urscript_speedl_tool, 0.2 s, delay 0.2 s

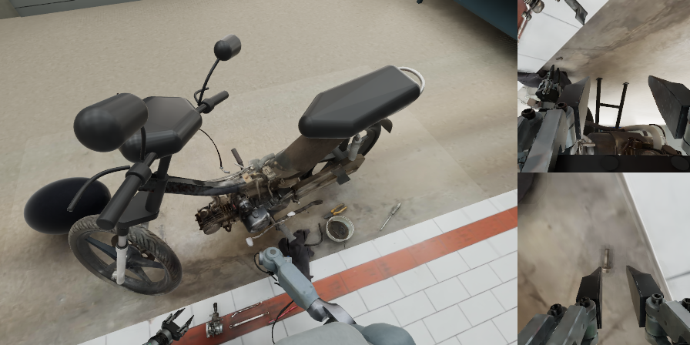R 64 1439 336, 1 100 10, -6 10 -99, 22. L -302 1253 107, 39 67 63, -85 1 52, 49. Camera 1493, 0 83 55, 100 0 0

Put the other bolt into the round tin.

speedl(in_tool([0.002, -0.002, 0.003, 0.00, 0.00, 0.00]), a=5) # right
rq_move(197) # right
speedl(in_tool([0.000, 0.000, 0.000, 0.00, 0.00, 0.00]), a=5) # left
rq_move(130) # left
